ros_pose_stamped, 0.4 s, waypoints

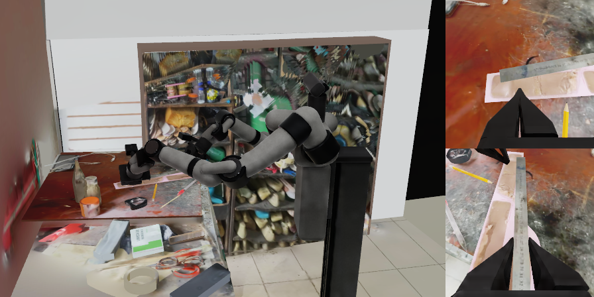R 484 -206 15, 62 34 -71, 48 -88 1, 27. L 661 -60 15, 22 -65 -73, -95 -31 -1, 0. Base. Camera 327 1570 740, 1 -94 -34, -100 -1 0
right_pose: {position: {x: 0.4840, y: -0.2064, z: 0.0146}, orientation: {x: -0.894, y: -0.232, z: -0.372, w: 0.093}}
right_gripper: {position: 0.0265}
left_pose: {position: {x: 0.6611, y: -0.0599, z: 0.0147}, orientation: {x: 0.751, y: -0.549, z: 0.301, w: 0.211}}
left_gripper: {position: 0.0000}
base: {forward: 0.0000, left: 0.0000, turn_left: 0.000}

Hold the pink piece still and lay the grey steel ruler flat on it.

right_pose: {position: {x: 0.4804, y: -0.2091, z: 0.0165}, orientation: {x: -0.899, y: -0.228, z: -0.361, w: 0.099}}
right_gripper: {position: 0.0424}
left_pose: {position: {x: 0.6583, y: -0.0569, z: 0.0036}, orientation: {x: 0.759, y: -0.544, z: 0.289, w: 0.211}}
base: {forward: -0.0001, left: -0.0001, turn_left: 0.000}
